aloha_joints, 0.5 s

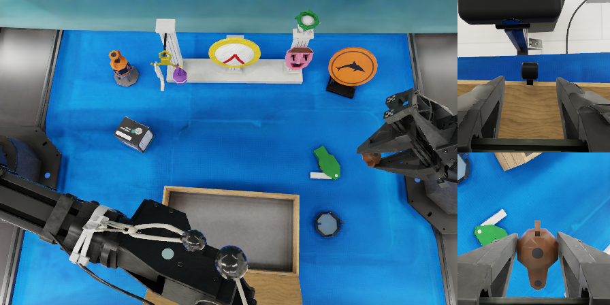R joints -11 -47 52 16 51 -79, 4 -222 205, -9 60 -79, 50 72 49, 30. L joints -20 26 -23 -34 78 76, -287 11 207, -57 3 -82, 3 100 1, 40. Camera -137 -2 687, 28 1 -96, 2 -100 -1
[-0.352, 0.460, -0.407, -0.599, 1.357, 1.332, 0.58, -0.195, -0.823, 0.907, 0.278, 0.888, -1.386, 0.44]

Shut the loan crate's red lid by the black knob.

[-0.382, 0.489, -0.384, -0.604, 1.298, 1.340, 0.57, -0.195, -0.823, 0.907, 0.277, 0.888, -1.386, 0.00]
